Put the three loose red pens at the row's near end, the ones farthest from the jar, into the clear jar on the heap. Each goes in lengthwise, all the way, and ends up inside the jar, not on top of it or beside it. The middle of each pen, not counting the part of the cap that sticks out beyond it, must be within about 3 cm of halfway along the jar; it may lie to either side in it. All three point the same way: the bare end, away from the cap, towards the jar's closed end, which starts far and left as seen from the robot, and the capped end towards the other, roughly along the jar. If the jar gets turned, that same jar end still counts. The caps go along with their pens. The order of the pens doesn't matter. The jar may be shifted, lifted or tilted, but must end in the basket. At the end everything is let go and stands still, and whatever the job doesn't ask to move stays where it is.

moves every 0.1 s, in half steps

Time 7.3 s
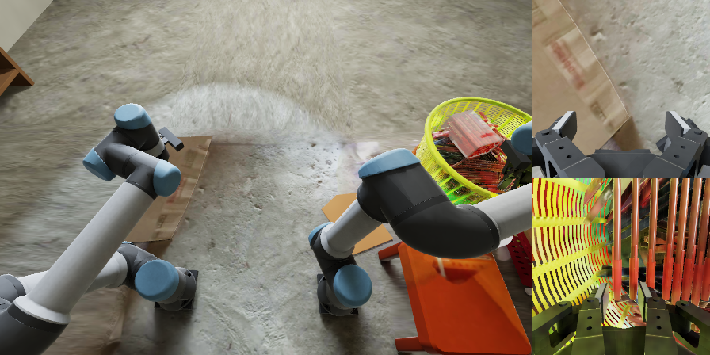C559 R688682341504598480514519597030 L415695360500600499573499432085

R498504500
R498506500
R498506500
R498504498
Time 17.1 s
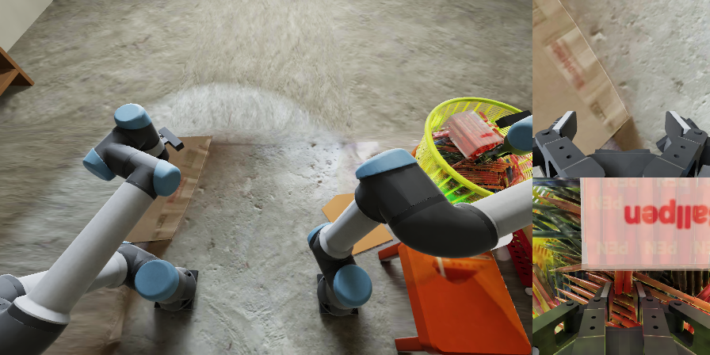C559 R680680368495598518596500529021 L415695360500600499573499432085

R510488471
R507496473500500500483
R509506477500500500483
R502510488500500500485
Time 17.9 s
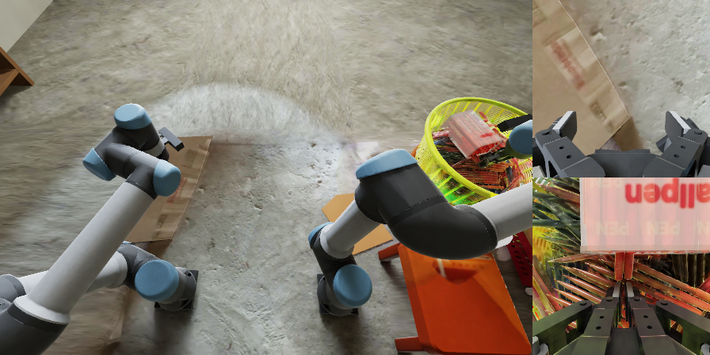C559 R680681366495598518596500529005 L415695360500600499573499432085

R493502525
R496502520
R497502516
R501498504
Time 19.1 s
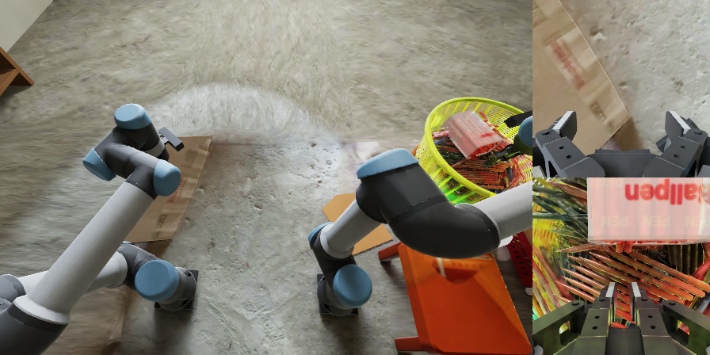C559 R681675363495599514596501529014 L415695360500600499573499432085

R504490489
R503494496
R503496496
R503498496
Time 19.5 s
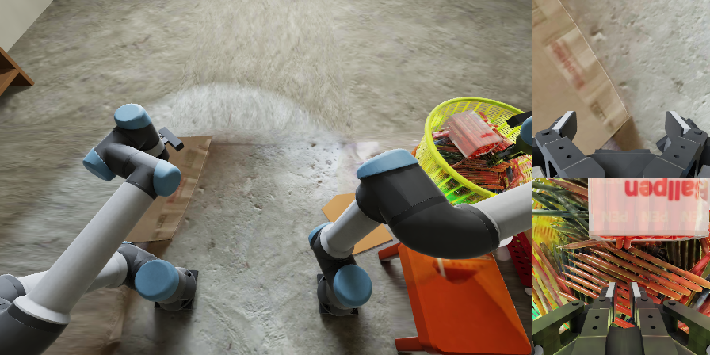C559 R681674362496599513596500529014 L415695360500600499573499432085

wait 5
R500500500500498500500
R503502496498492498500
R505504493496482497500
R509506487495472495500
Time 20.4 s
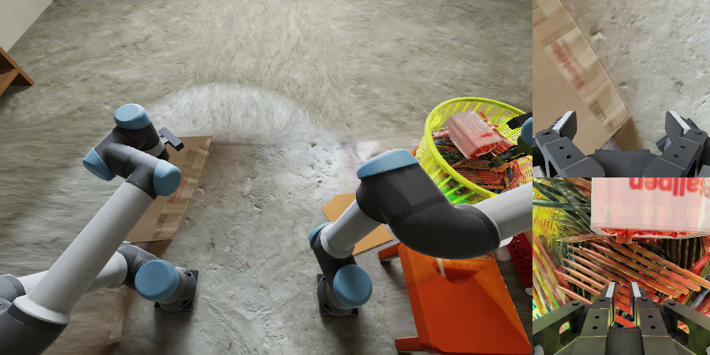C559 R682674361497599512593499536014 L415695360500600499573499432085

R509506485495462493500
R512508482494456491500
R512508480492450490500
R513510476490446490500
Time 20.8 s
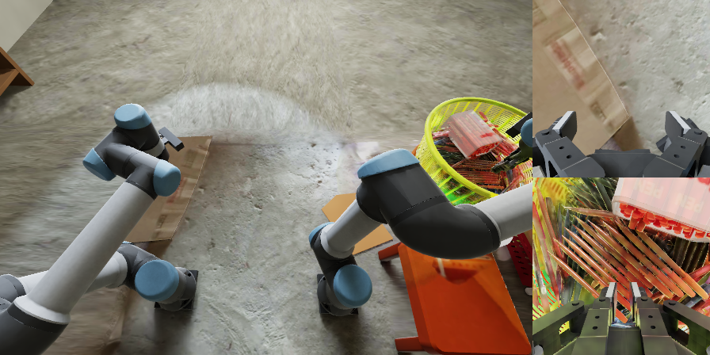C559 R684675357500600507579496561014 L415695360500600499573499432085

R513510476489442492500
R515510475489442492500
R515508476489442494500
R515508476489444494500
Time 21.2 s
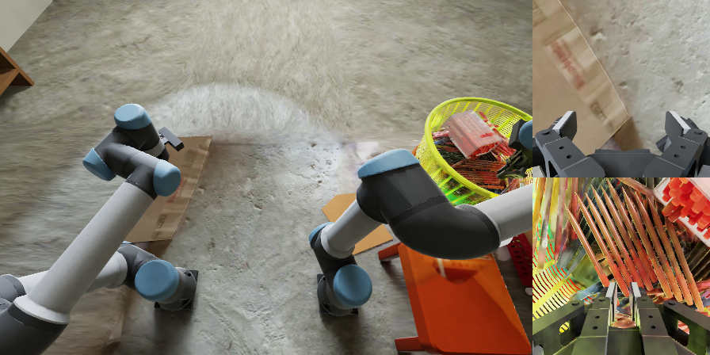C559 R687676353503600501551498586014 L415695360500600499573499432085

R513508478489446496500
R513508478491452496500
R510506482490458498500
R507506483492466498500
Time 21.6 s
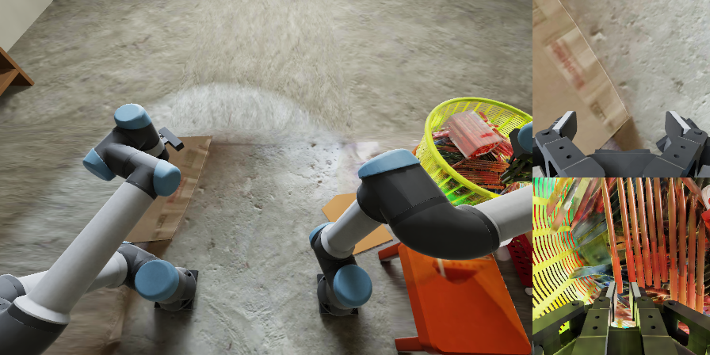C559 R689677349506600496523503597014 L415695360500600499573499432085

R506504489492474498500
R503504495496484499500
R500502498498492500500
hold
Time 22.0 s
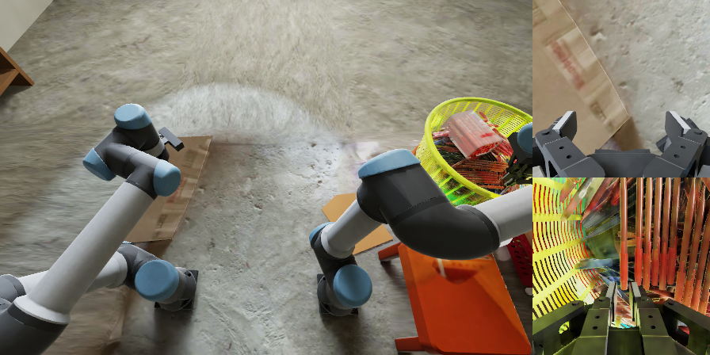C559 R690678348507600494514505599014 L415695360500600499573499432085

hold
hold
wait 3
R500512500
R500524500
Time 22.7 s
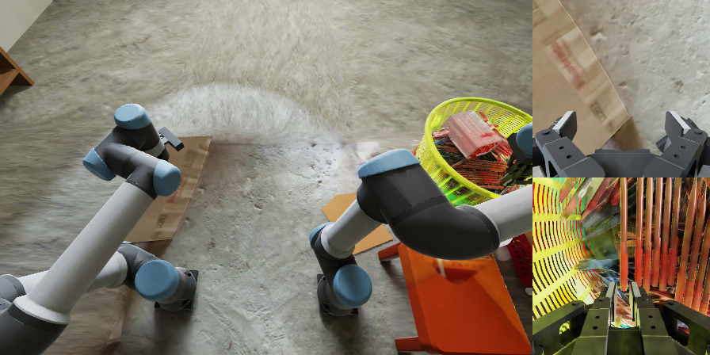C559 R690679348507600494514505599014 L415695360500600499573499432085

R500526498
R498520498
R498516498
R498516498
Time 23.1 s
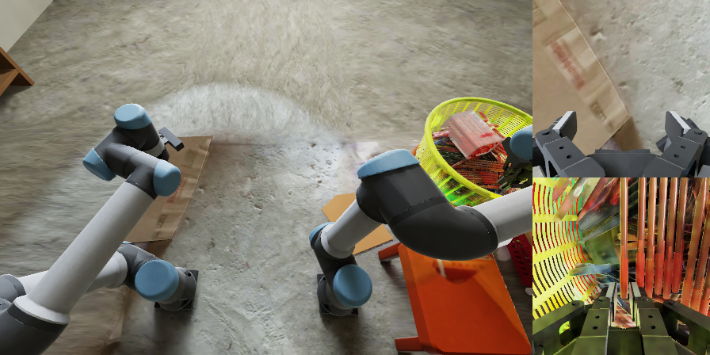C559 R690683348507600494514505599014 L415695360500600499573499432085

R500516498
R501514496
R501512496
R500506492
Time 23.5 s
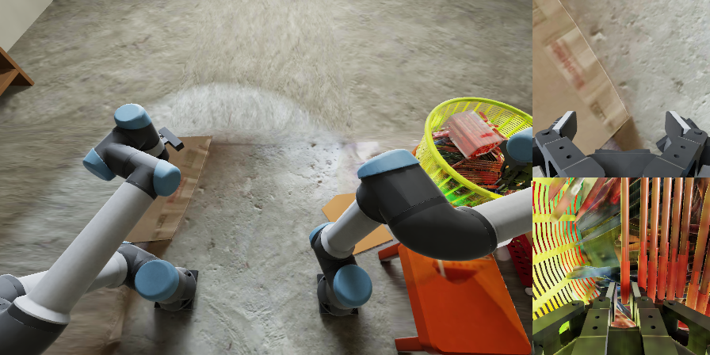C559 R690685347507600494513505599014 L415695360500600499573499432085

R498502489
R498500489
R500500492
R501504494
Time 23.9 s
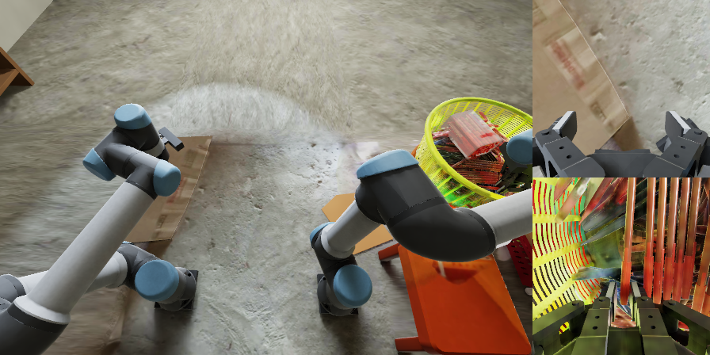C559 R690686346507600494513505599014 L415695360500600499573499432085

R501506496
R500504498500500500486
R500502498500500500486
R500502500500500500488
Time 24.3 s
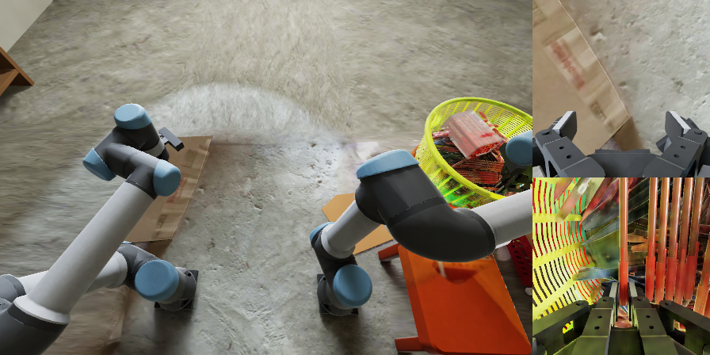C559 R690686345507600494513505599009 L415695360500600499573499432085

R500502500500500500491
R500500500500500500491
R498502498500500502491
R498502500
R500500500
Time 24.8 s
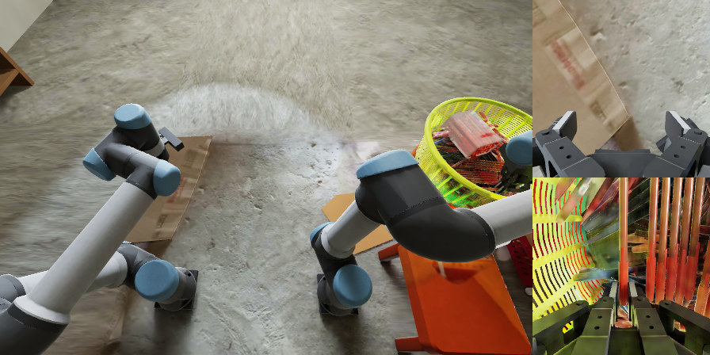C559 R689686345507600494513505599009 L415695360500600499573499432085

hold
hold
R502490502
R501478504
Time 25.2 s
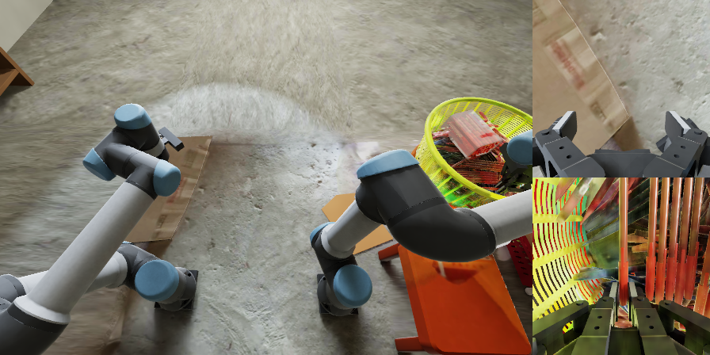C559 R689685345507600494513506599009 L415695360500600499573499432085

R501468504
R501468506
R501466506
R501474506
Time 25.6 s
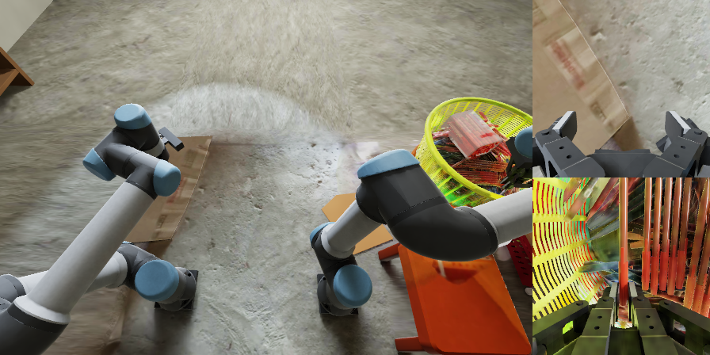C559 R690679346506600494514506599009 L415695360500600499573499432085

R501486504
R501496504
hold
hold
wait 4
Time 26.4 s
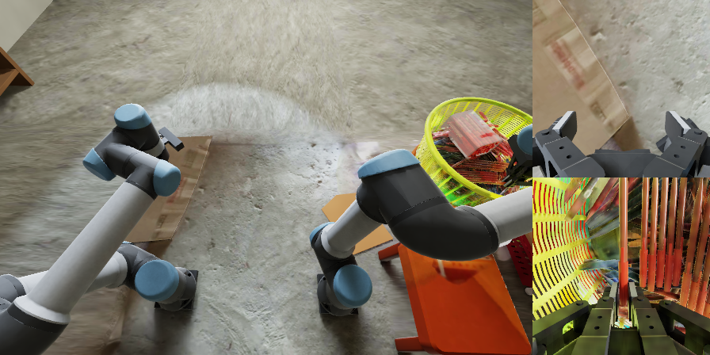C559 R690678346507600494513506599009 L415695360500600499573499432085

hold
R506498499502516500491
R511498496502534502491
R515496495503546505491
R518496493503546505491
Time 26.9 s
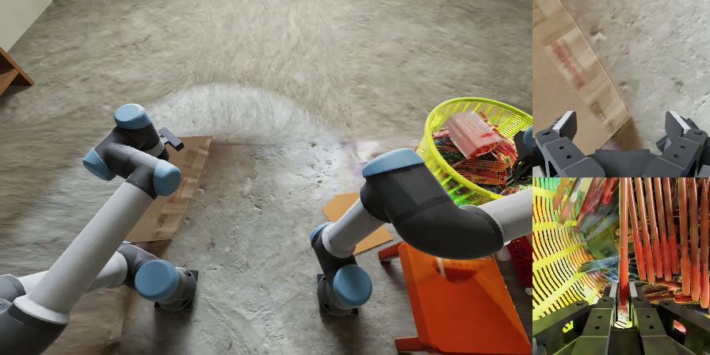C559 R691678346504600494533505594009 L415695360500600499573499432085

R518496493505544503491
R518498491504544503491
R518496491505544503491
R518496491504546503491
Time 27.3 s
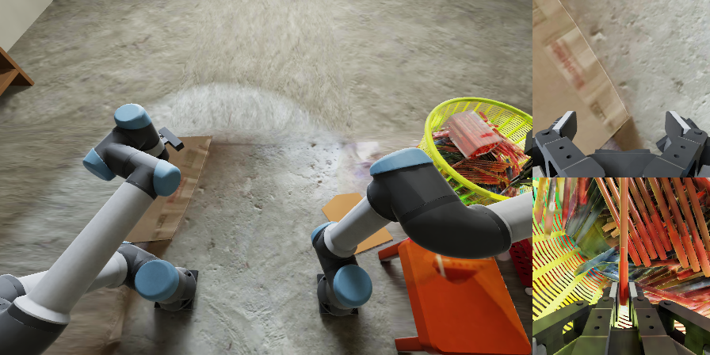C559 R695677345500600496558503582009 L415695360500600499573499432085

R514496493505546503491
R511498494505546503491
R504500501506544501491
R500500508504544501491
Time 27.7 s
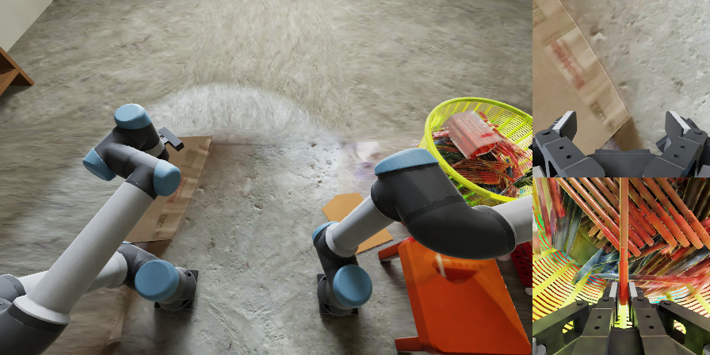C559 R696677345498600499579502562009 L415695360500600499573499432085

R494500517504544501491
R493500525506544501491
R490500531506544501491
R490500531506544499491
